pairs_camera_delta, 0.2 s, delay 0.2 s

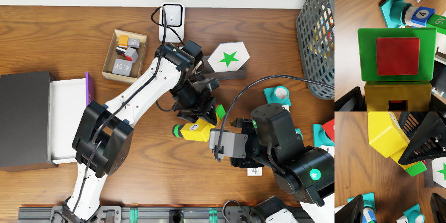R 161 60 687, -31 -16 94, 7 -99 -14, 61. L 108 28 779, 57 67 48, 64 1 -77, 51. Camera 900, 2 -33 -94

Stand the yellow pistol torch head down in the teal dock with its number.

R: position x=-32 y=+6 z=-25 rotation rx=+5.1 ry=-3.1 rz=-22.5 grip=+1 | L: position x=-8 y=+5 z=-4 rotation rx=-7.7 ry=-4.1 rz=-1.0 grip=-40
